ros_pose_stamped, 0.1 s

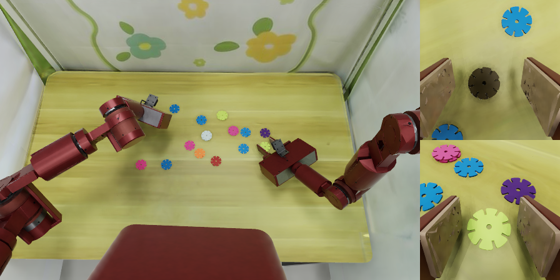R 482 -168 19, 67 47 -57, 57 -82 0, 38. L 559 174 46, 40 -15 -90, -35 -94 0, 48. Camera 120 -11 930, 38 1 -93, 4 -100 0
right_pose: {position: {x: 0.4819, y: -0.1683, z: 0.0188}, orientation: {x: -0.846, y: -0.265, z: -0.442, w: 0.138}}
right_gripper: {position: 0.0384}
left_pose: {position: {x: 0.5585, y: 0.1741, z: 0.0463}, orientation: {x: 0.960, y: -0.173, z: 0.216, w: 0.039}}
left_gripper: {position: 0.0479}

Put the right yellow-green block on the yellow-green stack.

right_pose: {position: {x: 0.4813, y: -0.1683, z: 0.0156}, orientation: {x: -0.846, y: -0.266, z: -0.441, w: 0.138}}
right_gripper: {position: 0.0382}
left_pose: {position: {x: 0.5581, y: 0.1761, z: 0.0438}, orientation: {x: 0.961, y: -0.169, z: 0.217, w: 0.040}}
left_gripper: {position: 0.0478}
